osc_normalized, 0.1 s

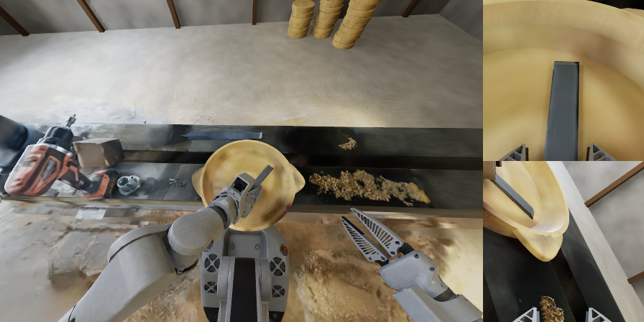R 274 -302 110, 85 39 -35, 50 -40 77, 32. L 386 -26 30, 56 -39 -73, -58 -82 0, 41. Base. Camera 215 3 563, 45 4 -89, 4 -100 -2

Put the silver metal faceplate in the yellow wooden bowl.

[0.000, 0.000, 0.000, 0.000, 0.000, 0.000, 0.45, 0.004, 0.000, 0.057, -0.023, -0.016, 0.001, 0.30, 0.000, 0.000, 0.000]
